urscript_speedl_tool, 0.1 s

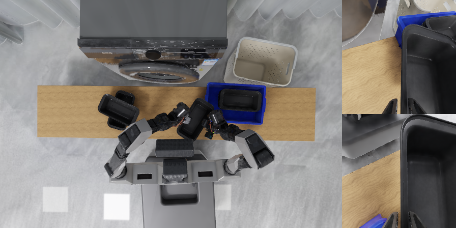R 170 1132 -79, -39 92 4, -79 -35 50, 8. L 66 1118 -17, 45 88 16, 82 -32 -48, 8. Camera 1600, -2 100 -1, 100 2 0

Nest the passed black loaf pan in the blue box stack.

speedl(in_tool([0.003, -0.004, 0.002, 0.01, 0.02, 0.02]), a=5) # right
rq_move(255) # right
speedl(in_tool([0.000, 0.000, 0.000, -0.02, -0.02, -0.02]), a=5) # left
rq_move(140) # left
